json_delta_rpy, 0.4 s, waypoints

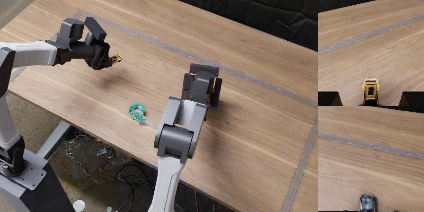R 528 -138 16, 81 26 -53, 30 -95 0, 74. L 450 194 90, 74 -38 -55, -46 -89 1, 25. Camera -227 -387 1080, 50 27 -82, 48 -88 0

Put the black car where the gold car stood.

{"right": {"position": {"x": -0.2, "y": 4.0, "z": -2.9}, "rotation": {"roll": 0.0, "pitch": 0.1, "yaw": 0.3}, "grip": 0.99}, "left": {"position": {"x": -0.1, "y": 0.1, "z": 0.0}, "grip": 0.00}}
